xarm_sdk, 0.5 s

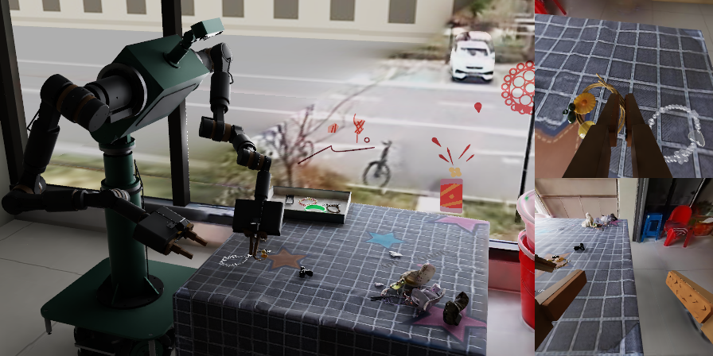R 350 -433 129, 93 -1 -37, -1 -100 1, 72. L 441 -256 54, 12 -70 -70, -99 -17 0, 4. Camera 1005 -1675 832, -32 88 -34, 94 34 0
right.set_servo_cartesian([349.9, -433.3, 129.3, 178.6, -68.4, 0.9])
right.set_gripper_position(850)
left.set_servo_cartesian([441.5, -256.3, 53.5, 179.9, -45.2, -80.0])
left.set_gripper_position(52)

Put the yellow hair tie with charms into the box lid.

right.set_servo_cartesian([348.9, -435.3, 128.3, 178.5, -68.4, 0.9])
left.set_servo_cartesian([440.3, -250.1, 67.1, 180.1, -46.1, -80.1])
left.set_gripper_position(9)
